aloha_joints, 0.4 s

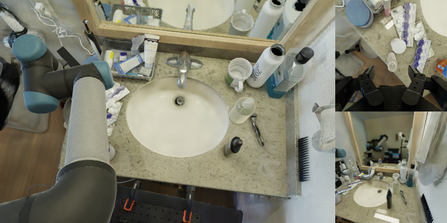R joints -159 -70 102 -121 -90 61, 494 329 155, 0 0 -100, -64 -77 0, 69. Camera 186 -56 1014, 30 3 -95, 11 -99 0
[-2.779, -1.225, 1.773, -2.119, -1.576, 1.061, 0.81]

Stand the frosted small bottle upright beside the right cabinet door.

[-2.779, -1.195, 1.814, -2.189, -1.576, 1.061, 0.64]
